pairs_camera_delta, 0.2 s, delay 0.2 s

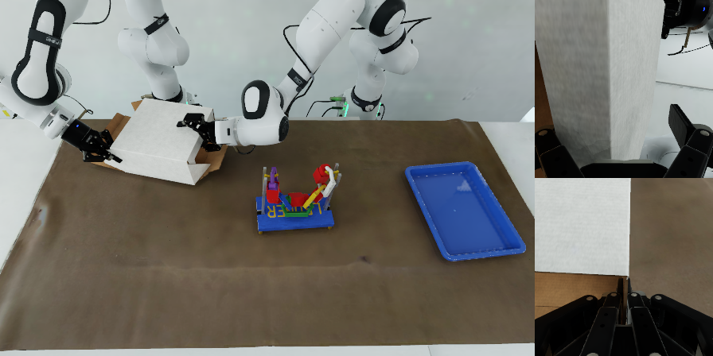R -480 -61 1014, 70 54 46, -19 77 -61, 4. L -265 -141 1016, -91 -1 41, -32 -60 -74, 87. Camera 876, 2 -58 -82

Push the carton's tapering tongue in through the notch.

R: position x=-1 y=+0 z=+1 rotation rx=-0.2 ry=-0.1 rz=+0.1 grip=-4 | L: position x=-20 y=+7 z=+1 rotation rx=-1.5 ry=-1.6 rz=-0.8 grip=+1
